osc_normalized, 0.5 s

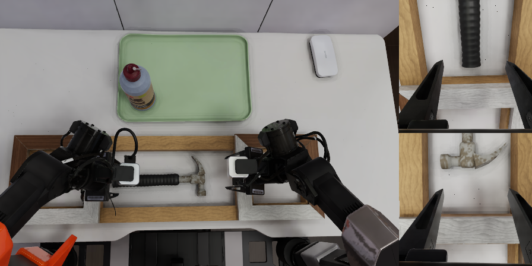R 216 -116 105, 2 64 -77, 100 -2 0, 66. L 204 155 98, -1 -32 -95, -100 2 0, 66. Camera 146 1 873, 21 -6 -98, -2 -100 6

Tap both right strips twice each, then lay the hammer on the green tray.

[-0.024, 0.316, -0.111, -0.002, -0.001, 0.013, -0.39, -0.011, 0.387, 0.092, 0.000, 0.017, 0.003, -0.41]
